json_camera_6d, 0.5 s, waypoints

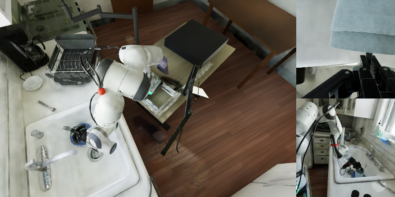R -501 215 933, -89 -21 41, -36 87 -34, 9. Camera 904, 0 -48 -87
{"arm": {"position": [-0.501, 0.215, 0.933], "rotation": [0.282, 0.447, 0.849, -0.361, 0.869, -0.338], "gripper": 0.009}}

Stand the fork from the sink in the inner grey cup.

{"arm": {"position": [-0.497, 0.218, 0.944], "rotation": [0.266, 0.474, 0.839, -0.390, 0.849, -0.356], "gripper": 0.000}}
